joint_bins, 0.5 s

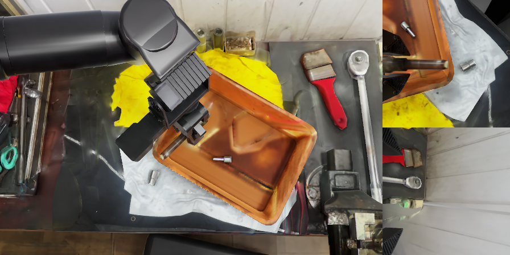R joints 1 -17 -19 -138 7 73 44, 487 -331 219, 81 21 -55, 27 -96 2, 103. L joints -90 39 -104 -100 -29 -57 -63, 350 122 117, -1 0 -100, 54 84 0, 29. Camera 152 32 866, 27 10 -96, 22 -97 -4

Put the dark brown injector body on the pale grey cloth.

128 128 128 128 128 128 128 255 127 129 128 127 129 128 128 20
